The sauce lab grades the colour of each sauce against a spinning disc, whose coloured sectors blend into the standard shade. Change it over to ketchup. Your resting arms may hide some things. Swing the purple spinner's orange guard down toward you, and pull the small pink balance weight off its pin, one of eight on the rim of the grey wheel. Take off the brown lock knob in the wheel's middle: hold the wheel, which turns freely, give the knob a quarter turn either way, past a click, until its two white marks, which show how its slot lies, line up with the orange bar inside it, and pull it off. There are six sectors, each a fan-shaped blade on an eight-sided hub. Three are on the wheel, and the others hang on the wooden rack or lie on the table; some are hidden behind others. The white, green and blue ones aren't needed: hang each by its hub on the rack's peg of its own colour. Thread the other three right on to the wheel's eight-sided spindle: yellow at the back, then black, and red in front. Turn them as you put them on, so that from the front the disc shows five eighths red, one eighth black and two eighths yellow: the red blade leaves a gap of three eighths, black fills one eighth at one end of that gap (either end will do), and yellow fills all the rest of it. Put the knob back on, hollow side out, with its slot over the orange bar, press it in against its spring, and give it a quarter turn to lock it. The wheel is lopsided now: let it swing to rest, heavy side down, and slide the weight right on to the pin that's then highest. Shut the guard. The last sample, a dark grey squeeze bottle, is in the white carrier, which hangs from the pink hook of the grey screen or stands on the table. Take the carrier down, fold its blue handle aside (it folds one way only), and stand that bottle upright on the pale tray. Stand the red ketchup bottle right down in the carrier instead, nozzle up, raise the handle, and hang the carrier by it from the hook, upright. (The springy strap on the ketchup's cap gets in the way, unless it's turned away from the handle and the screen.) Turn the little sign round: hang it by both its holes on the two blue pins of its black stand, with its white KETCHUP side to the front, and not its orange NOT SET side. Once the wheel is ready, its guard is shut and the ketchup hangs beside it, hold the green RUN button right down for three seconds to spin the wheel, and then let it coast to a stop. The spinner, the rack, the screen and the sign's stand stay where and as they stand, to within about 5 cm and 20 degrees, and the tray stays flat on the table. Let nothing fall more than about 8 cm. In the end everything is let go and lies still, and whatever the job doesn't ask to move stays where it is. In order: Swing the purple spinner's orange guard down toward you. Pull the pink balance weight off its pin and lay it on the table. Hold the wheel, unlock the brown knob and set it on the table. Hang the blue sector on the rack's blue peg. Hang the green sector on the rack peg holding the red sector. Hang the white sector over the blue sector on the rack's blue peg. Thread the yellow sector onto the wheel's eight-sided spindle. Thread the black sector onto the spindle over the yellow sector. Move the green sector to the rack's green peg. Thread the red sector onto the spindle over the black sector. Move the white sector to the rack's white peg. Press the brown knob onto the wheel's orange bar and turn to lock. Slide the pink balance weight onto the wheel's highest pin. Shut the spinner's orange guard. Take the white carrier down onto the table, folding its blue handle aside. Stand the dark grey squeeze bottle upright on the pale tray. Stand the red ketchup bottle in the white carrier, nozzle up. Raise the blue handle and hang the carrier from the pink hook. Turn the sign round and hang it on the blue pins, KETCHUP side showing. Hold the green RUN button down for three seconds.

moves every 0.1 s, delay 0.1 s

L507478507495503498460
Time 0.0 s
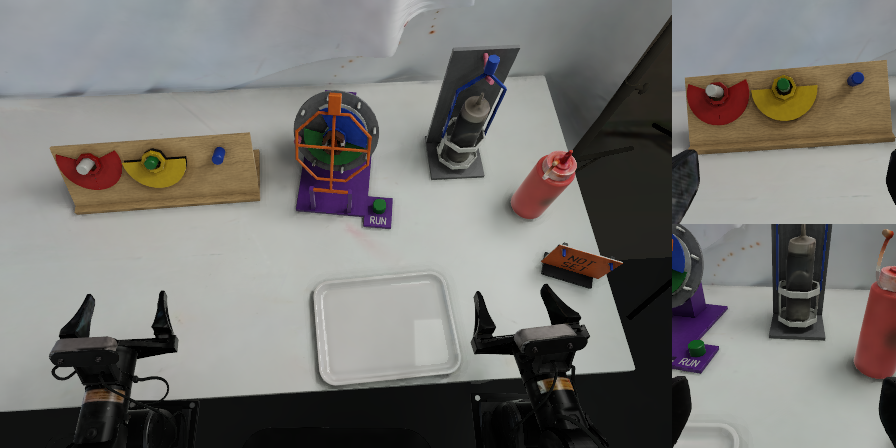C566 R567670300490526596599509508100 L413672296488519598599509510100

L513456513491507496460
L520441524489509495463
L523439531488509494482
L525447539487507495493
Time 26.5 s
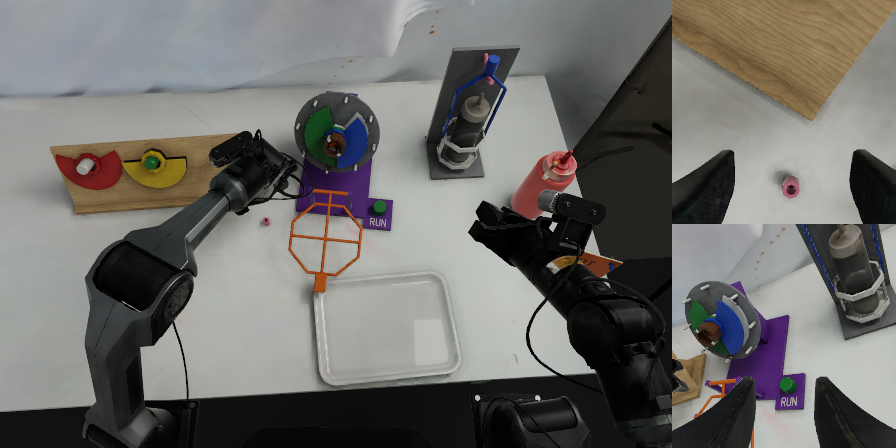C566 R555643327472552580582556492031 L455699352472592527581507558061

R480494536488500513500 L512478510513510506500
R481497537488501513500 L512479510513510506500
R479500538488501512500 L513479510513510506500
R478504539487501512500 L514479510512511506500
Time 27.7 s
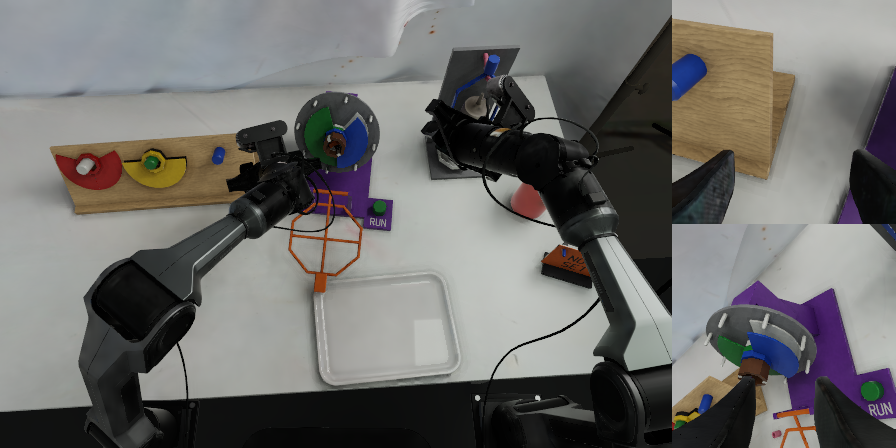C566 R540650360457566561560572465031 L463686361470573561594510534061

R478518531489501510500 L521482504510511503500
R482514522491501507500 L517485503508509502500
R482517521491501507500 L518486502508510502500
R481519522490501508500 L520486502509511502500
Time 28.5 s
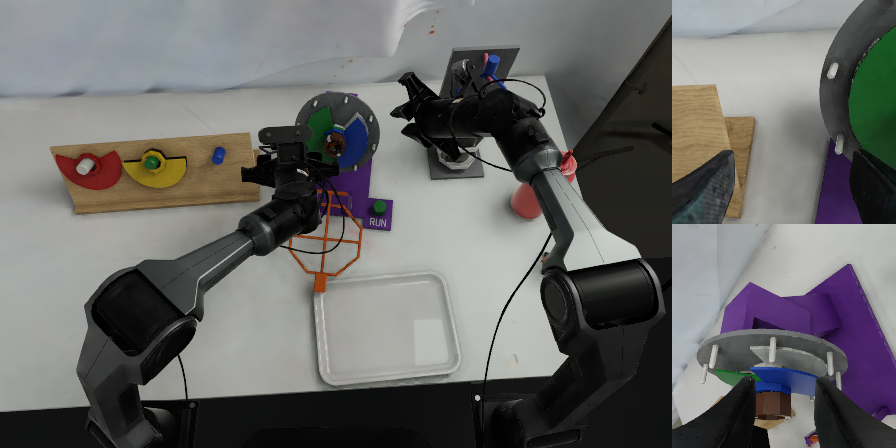C566 R530664377449570550548571448031 L472681364481560577598513514061

R477526521493500506500 L528486496508513502500
R481521515494500505500 L523488496507510501500
R488511507496500503500 L525488494507512501500
R494502501 L526488493507512501500
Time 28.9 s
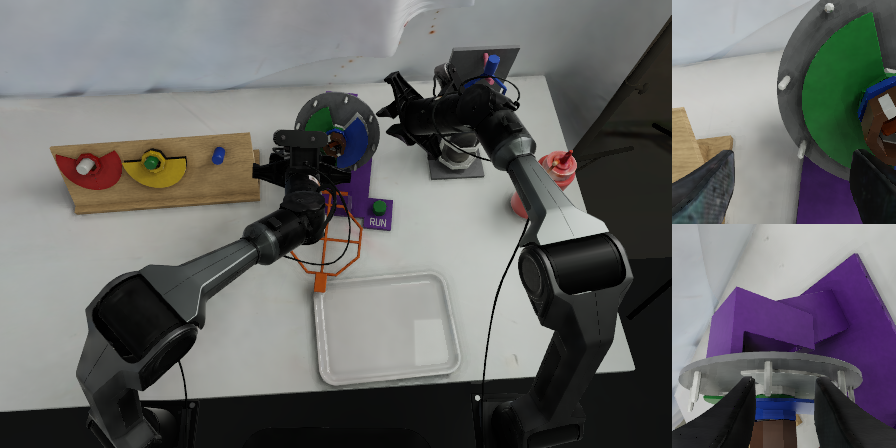C566 R524672382447571546544570443031 L479678364489555583599516503061

R496497500 L527487492506513501500
R497497499 L523488493505510500500
R497498499 L520492496504509500500
R497498498 L518494499504507499500
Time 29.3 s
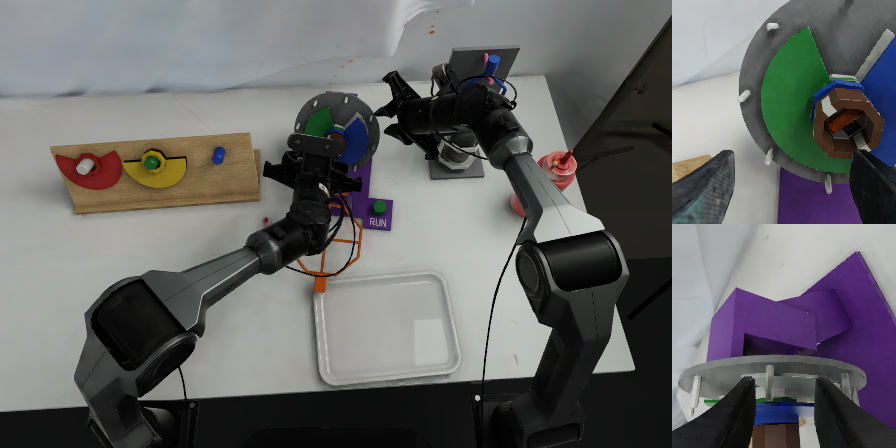C566 R524672383446571546544570443031 L485676363497550586598519492061

R497499498 L516496500503506499500
R498500499 L515498500503506500500
L515500500502505500500
L515501500502505500500
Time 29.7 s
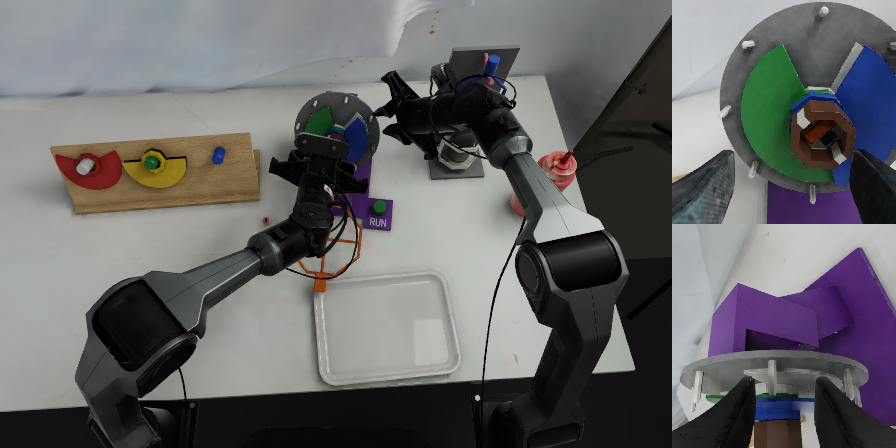C566 R523671382446571545544570443031 L488676364502548588597520487061

L515501500502505500500
L513499500502504499500
L510498499501503499500
L508497499
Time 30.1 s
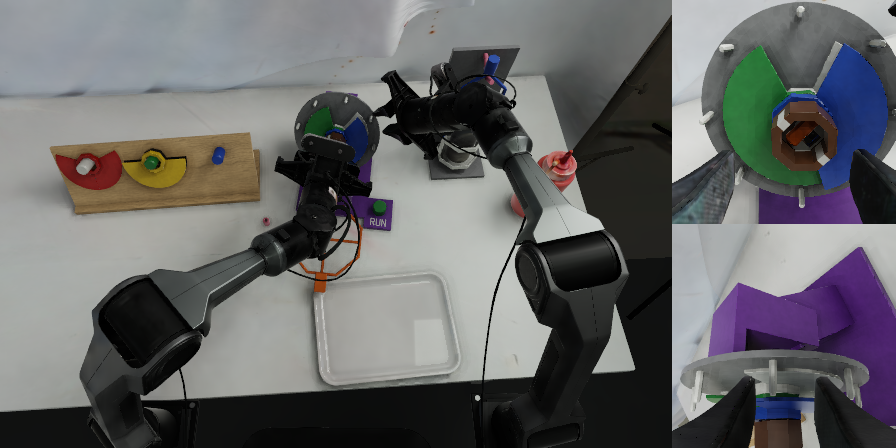C566 R523672382446571545544570443031 L490677365505547588596521483061

L507497499
L506497499
L506497499
L505498499
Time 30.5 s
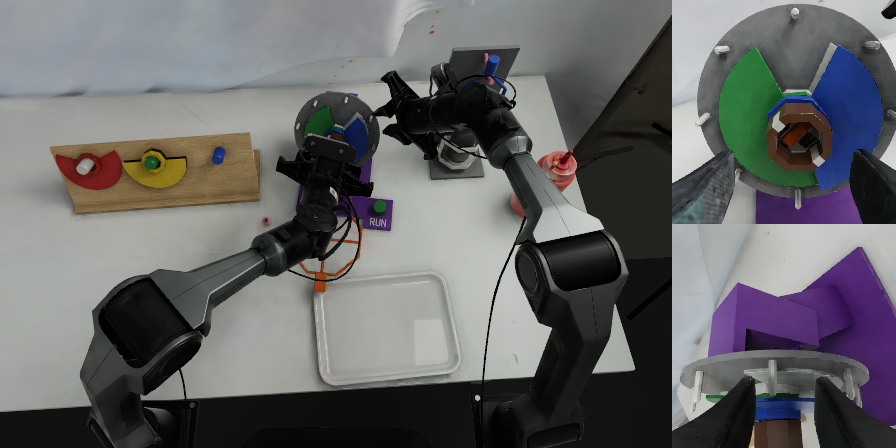C566 R523672382446571545544570443031 L491676365506547588596521482061

L503498499
hold
hold
hold
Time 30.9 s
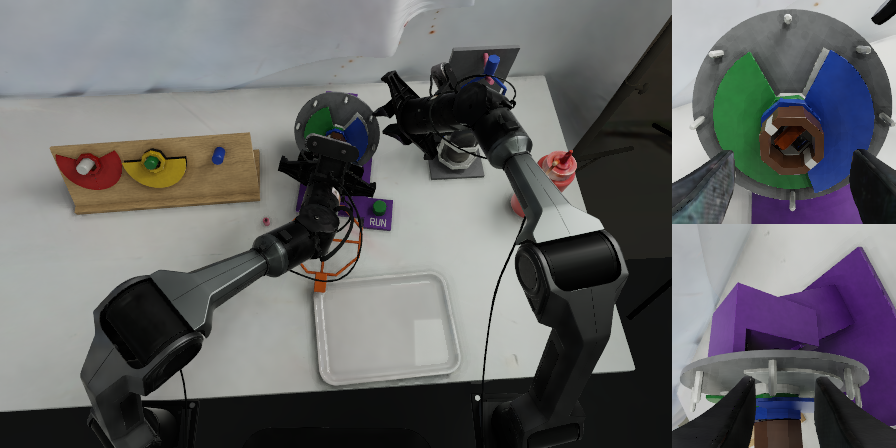C566 R523672382446571545544570443031 L492676365507546588596520482061

hold
R496497501502500499500 L500504508499500499500
R493495503504500499500 L499508516498499498500
R490500506503501499500 L499512520497500497500
R491504510503501499500 L497513521497499497500
R495507510 L496510517497499498500
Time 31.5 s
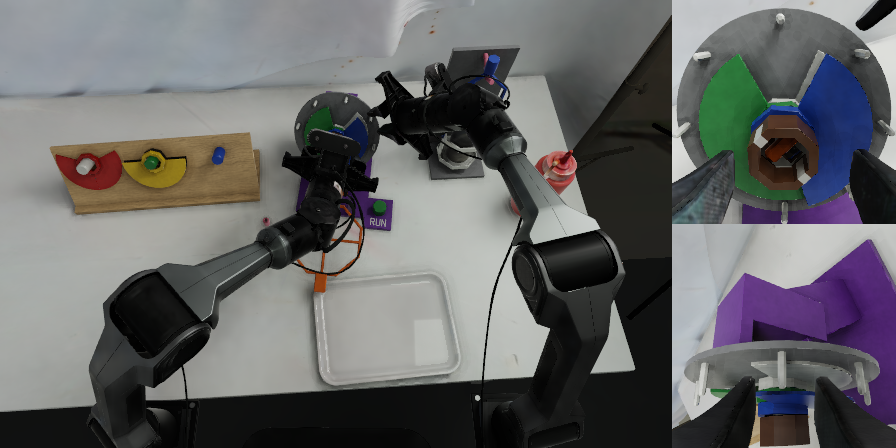C566 R520671383445570546544571444031 L493679369509548587597517481061

R497507509 L497507513
R498506508 L497506510
R499503508 L497504508499499499500
R500502507 L497503506
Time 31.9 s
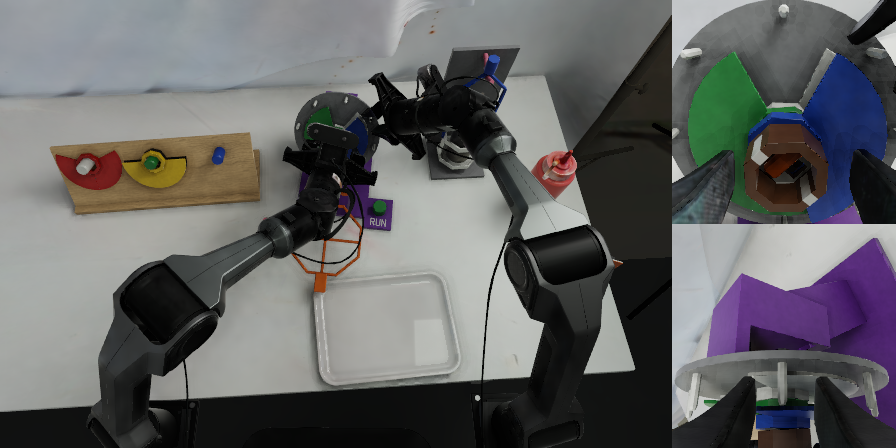C566 R518674384445570545544570444031 L494681372509549586597516481061

R501500505 L496502505
R501499504 L496501504
R502499504 L496501503
R502499504 L496501503
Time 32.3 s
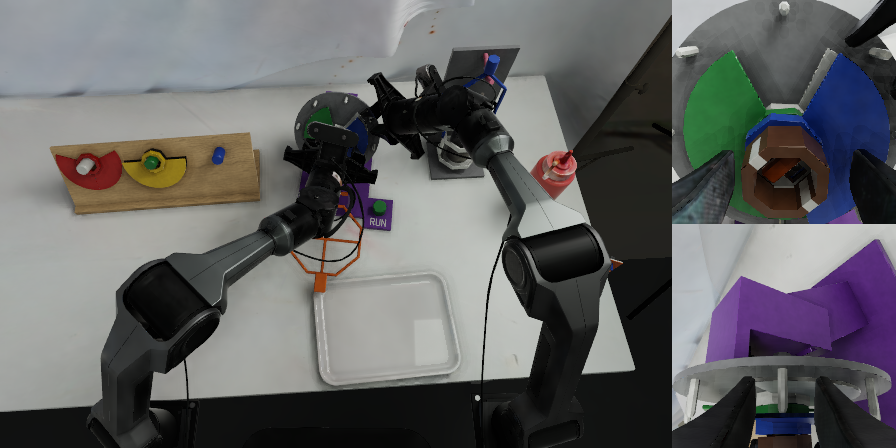C566 R518675385445570546544570444031 L494682373509550586597515481061

R502499504 L496501503
R502499503 L496500502
R501499502501501499470 L497500501500500500467
R501500501500500500470 L499500500500500500467
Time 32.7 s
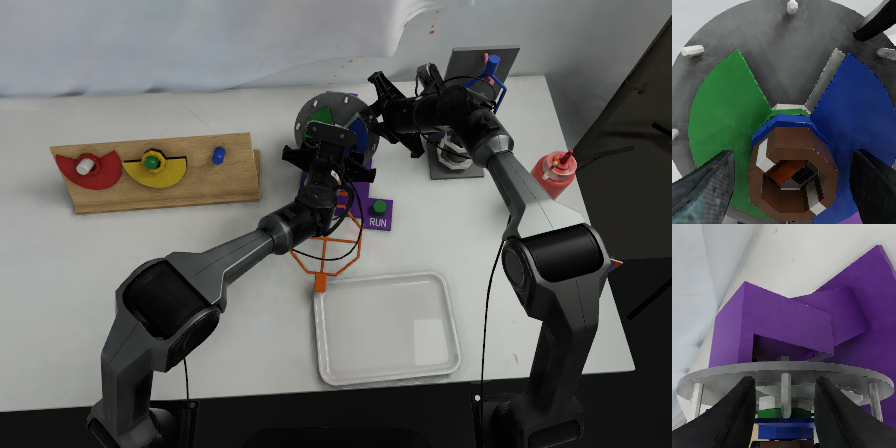C566 R518674385446570547544571445017 L493682373509550586597515481050

R500500500500500500484 L500500500500500500479
L499500500500500500489
L499500500500500500489
L499500500500500500489
L500500499503512520490
L500500500506523539490
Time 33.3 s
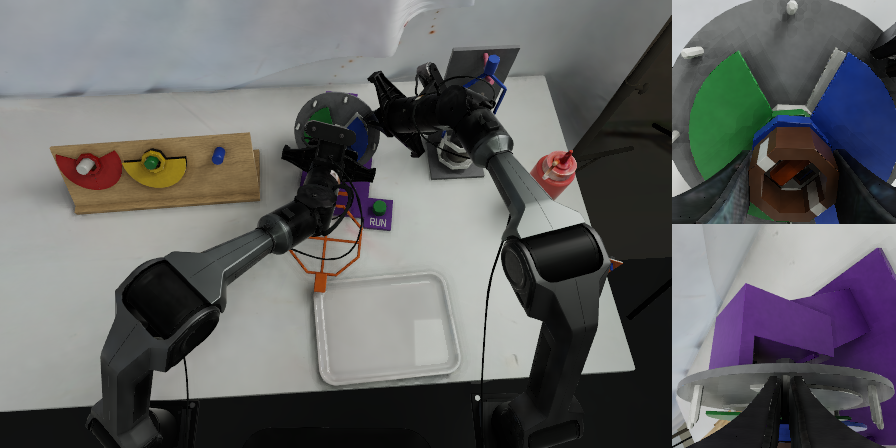C566 R518674386446570547544571445005 L493681374509549586594524476040

L500500500509531555490
L499500500510534559490
L500500500510535561490
L500500500510536562490
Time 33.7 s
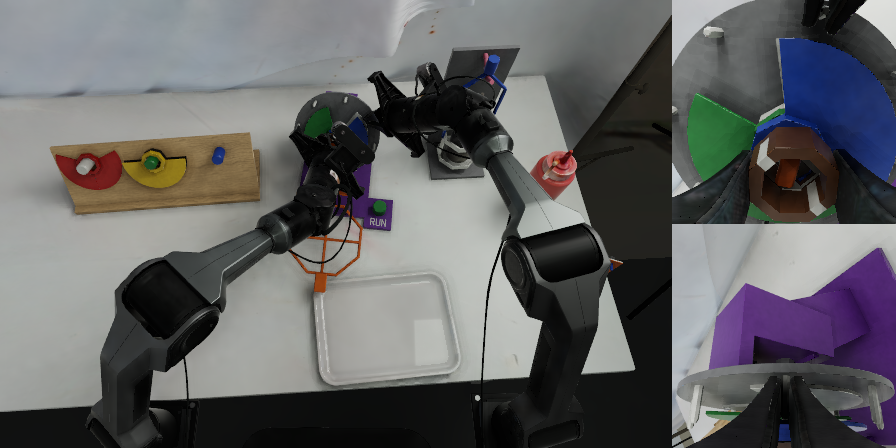C566 R518674386446570547544571445005 L494678376510548587556570455040

L501500500510536562490
L501500499510536561490
L502500499507526545490
L502500499504517529490
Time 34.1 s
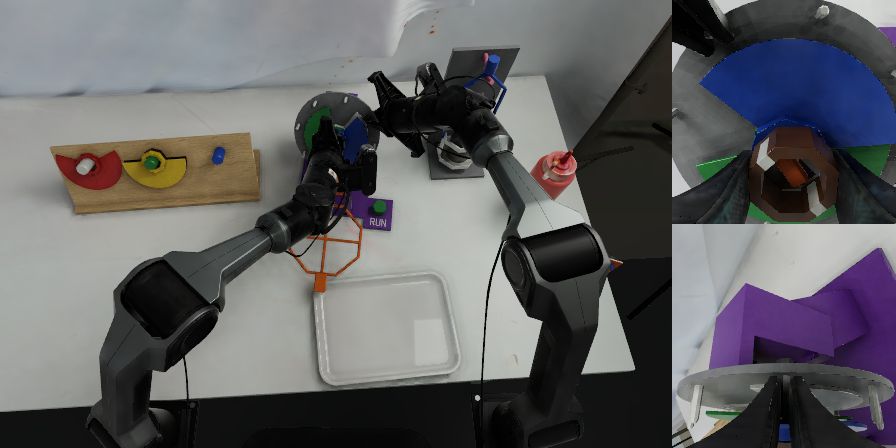C566 R518674386446570547544571445005 L497676376513547587484588455040

L502500499501506510490
L503500499500500498490
L503499498500499497490
L503499497500501501490
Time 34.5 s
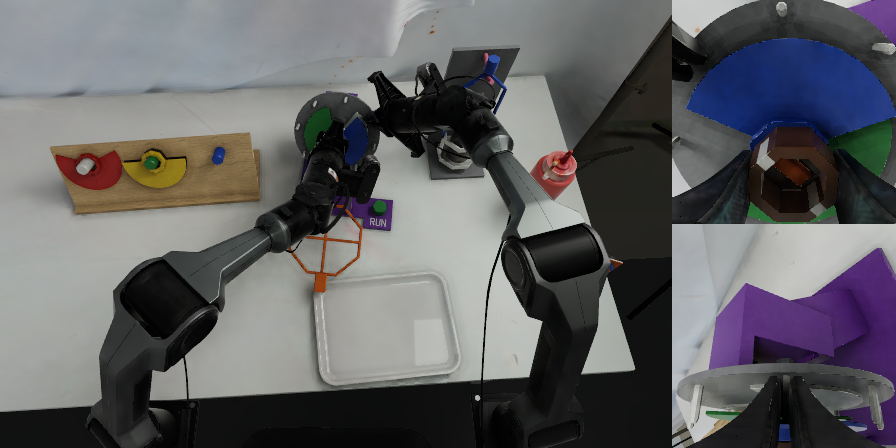C566 R518674386446570547544571445005 L498676376513548587475586456040

L504498495500500498490
L504498494499496492490
L503497494499498495490
L502496493500502502490
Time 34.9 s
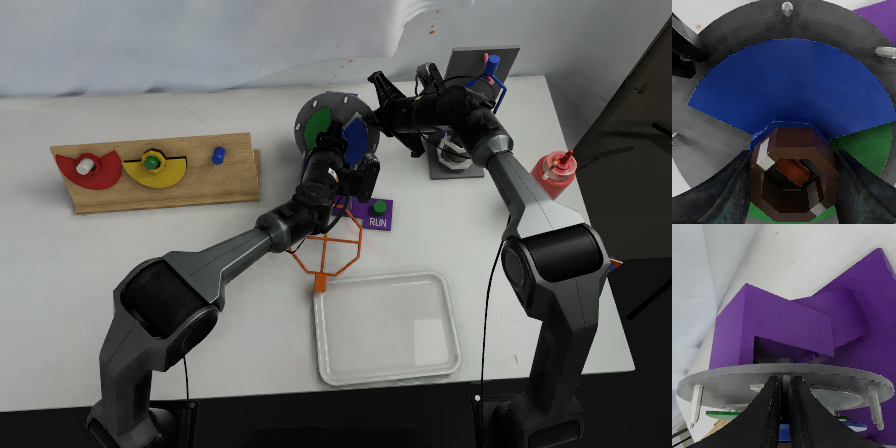C566 R518674386446570547544571445005 L498676376513548587479587456040

L502496491501502503490
L502494490500501500490
L502495490
L502495490
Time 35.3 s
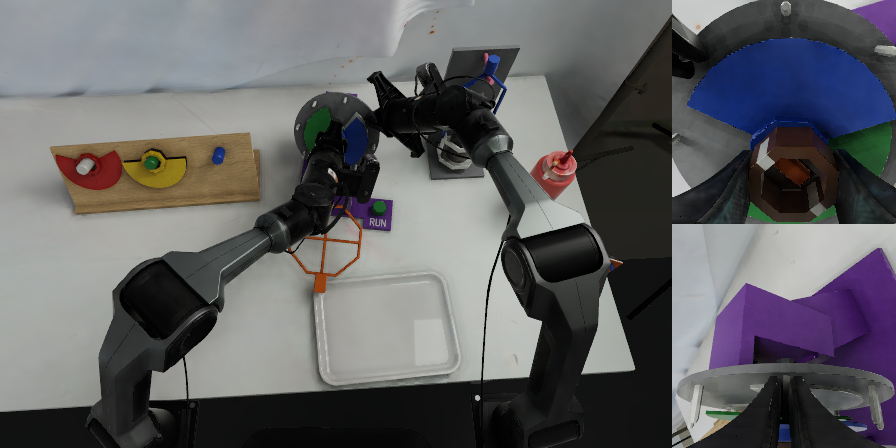C566 R518674385446570547545571446005 L498676376513548587476587456040

L503495491
L503495491
L503495492
L503495492
L504495492
L504495492
L503495492
L503495492
L504495492
L503495492
L503495492
L501498496
L499500500
L498501501
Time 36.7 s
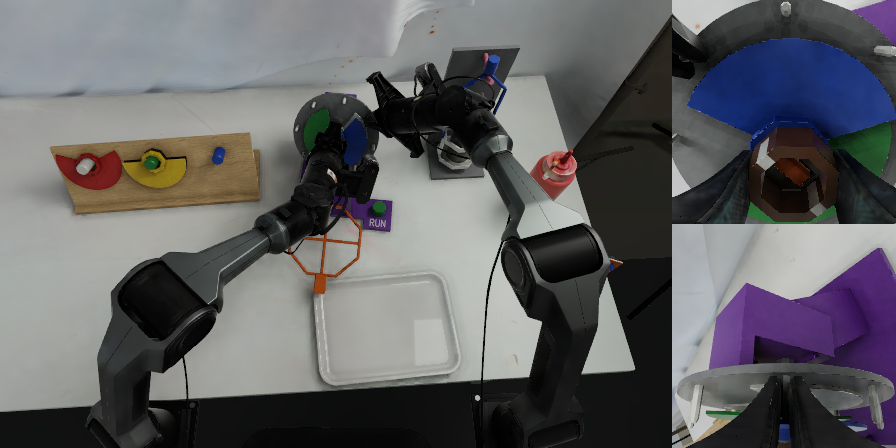C566 R518674385446570547545571446005 L497676376513548587476587456040

L501500500501502502490
L503499499501503505490
L503499499499497495490
L504499499497491483490
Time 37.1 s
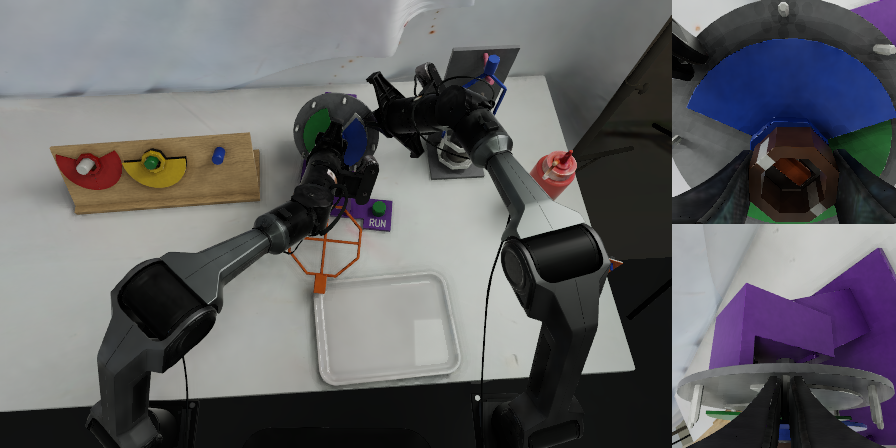C566 R518674385446570547545571446005 L498676376514548587474586457040

L503498499498492486490
L503497498500498495490
L502497498501503505490
L501497498502505509490
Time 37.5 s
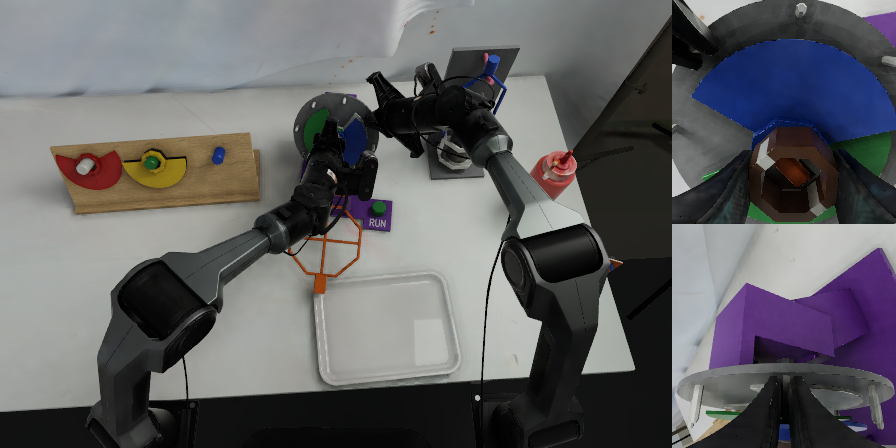C566 R518674385446570547545571446005 L497676376513548587484588454040

L501497497501502502490
L502496496499497493490
L502496495499498496490
L501495494501502502490
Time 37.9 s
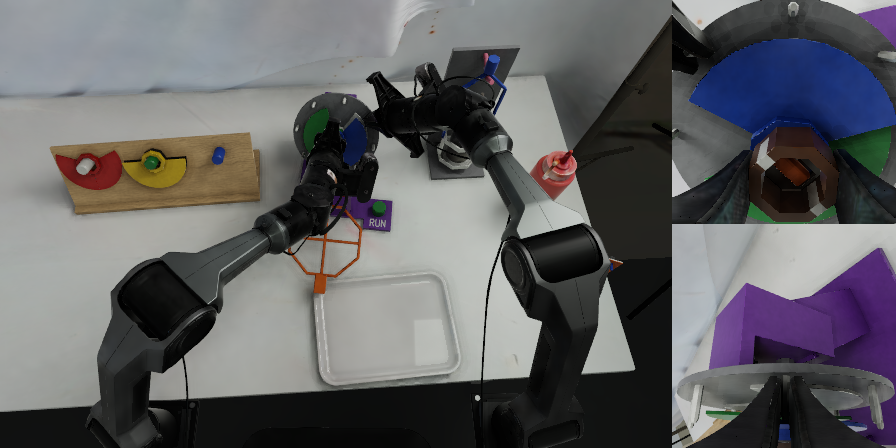C566 R518674385446570547545571446005 L497676376513548587482587455040

L501494493501502502490
L501493491500500500490
L501493491
L501493491
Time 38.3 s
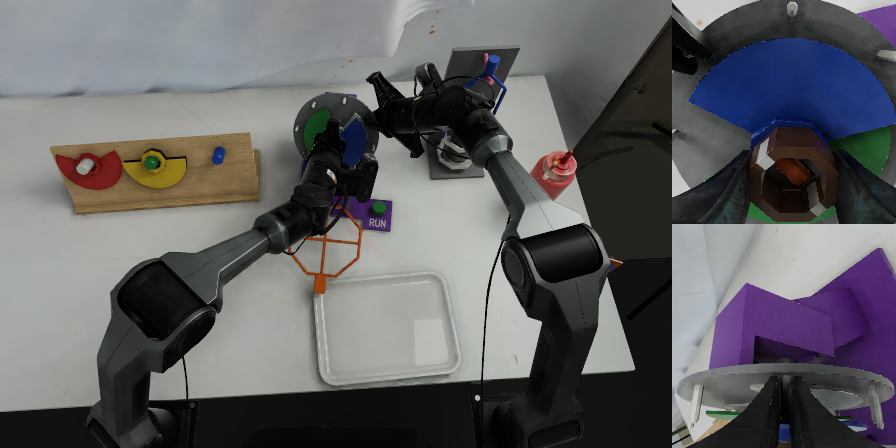C566 R518674385446570547545571446005 L497676376514548587480587455040

L501493491
L501493492
L501493492
L501493491
L501493492
L501493492
L501493492
L501493492
L501493492
L501493492
L501493492
L500497496
L499499500
L498500501
L500500500501502503490
L504499499502505508490
L504498499500499498490
L503499499498492485490
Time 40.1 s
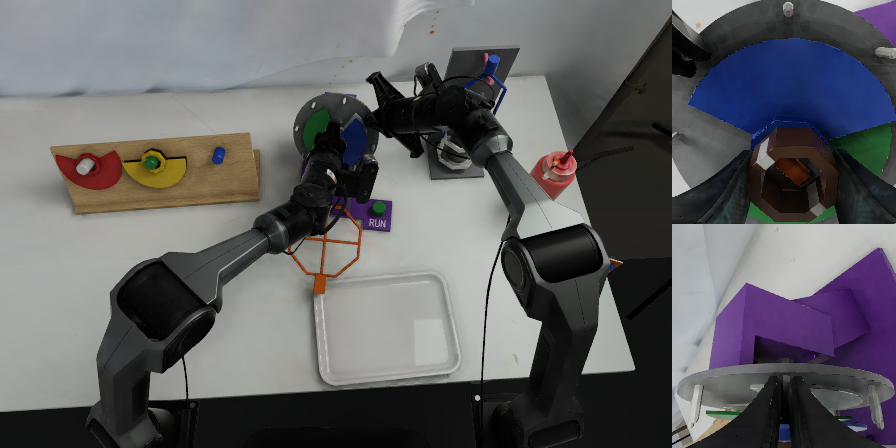C566 R518674385446570547545571446005 L497676376514548587476587456040

L502498499498493487490
L502497499500498496490
L502497498501504506490
L502497498502506510490
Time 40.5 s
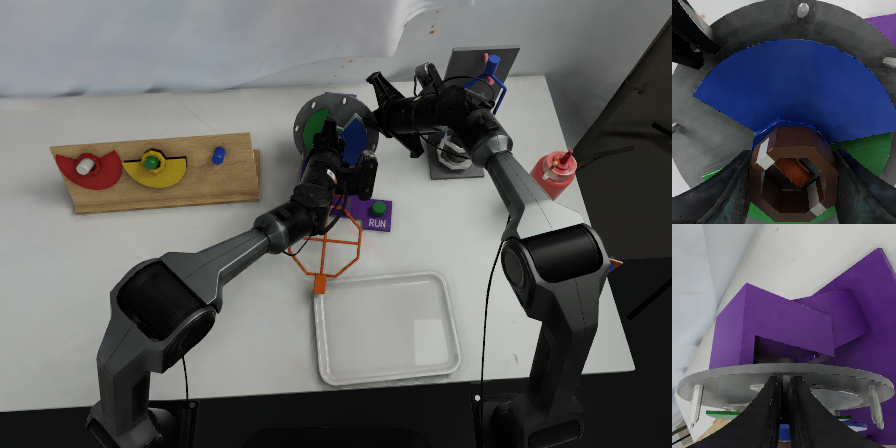C566 R518674385446570547545571446005 L497676376514548587484588454040

L502497497501501502490
L501496496499496493490
L501495495499497495490
L501495494501501502490
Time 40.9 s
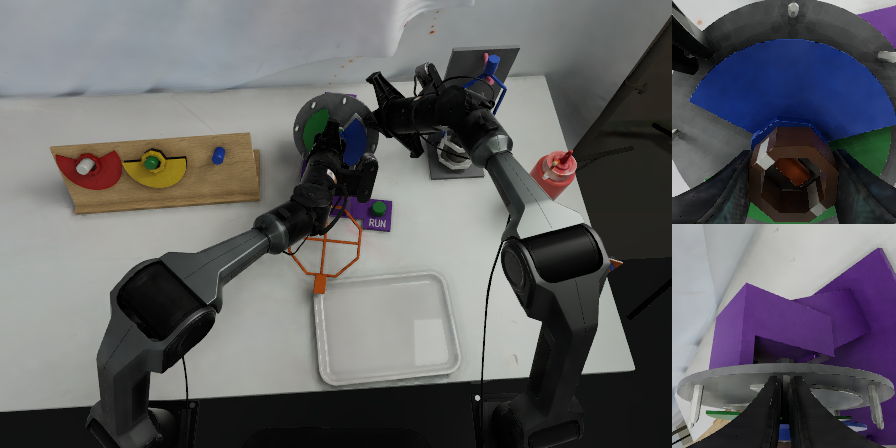C566 R518674385446570547545571446005 L497676376514548587483587455040

L500493493501501502490
L500493491500500500490
L500493491
L501493491
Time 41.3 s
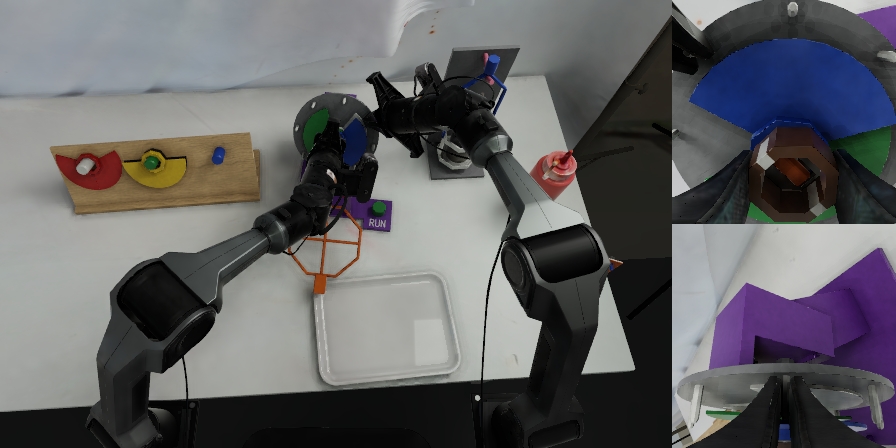C566 R518674385446570547545571446005 L497676376514548587481587455040

L501493492
L501493492
L501493492
L501493492
L501493492
L501493492
L501493492
L501493492
L501493492
L501493492
L501493492
L499497496
L498499500
L498500501
L501500500501502503490
L504498499502505509490
L504498499500499498490
